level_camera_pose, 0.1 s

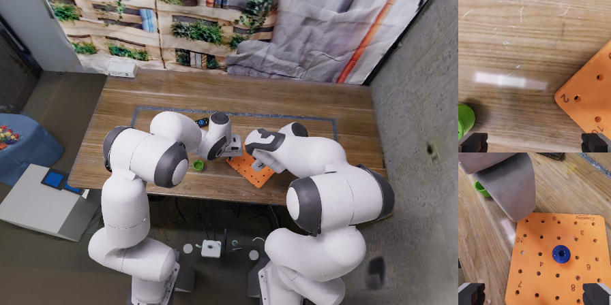R 160 1065 543, -32 94 14, 60 9 80, 78. L -19 1148 575, 0 100 -9, 100 0 4, 75. Camera 1222, 1 88 47, 100 -2 0
R540766386468594514560509580078 L495787394500600491600500504075

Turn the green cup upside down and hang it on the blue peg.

R538764384453587516550512586078 L483784391500600496600500498078
